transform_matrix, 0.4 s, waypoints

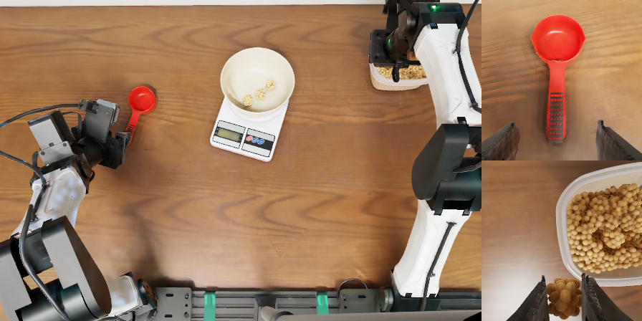R 516 -258 143, 33 -3 -94, -6 -100 1, 20. L 356 326 92, 67 -21 -72, -30 -95 0, 50. Camera 22 43 905, 32 1 -95, 1 -100 -1
right matrix: 0.940 -0.063 0.335 0.516 -0.057 -0.998 -0.028 -0.258 0.336 0.007 -0.942 0.143; gripper: 0.020
left matrix: 0.684 -0.297 0.666 0.356 -0.210 -0.955 -0.211 0.326 0.699 0.004 -0.715 0.092; gripper: 0.050

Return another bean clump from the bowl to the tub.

right matrix: 0.928 -0.198 0.314 0.524 -0.188 -0.980 -0.065 -0.324 0.321 0.001 -0.947 0.134; gripper: 0.019
left matrix: 0.685 -0.296 0.666 0.356 -0.210 -0.955 -0.210 0.326 0.698 0.004 -0.716 0.093
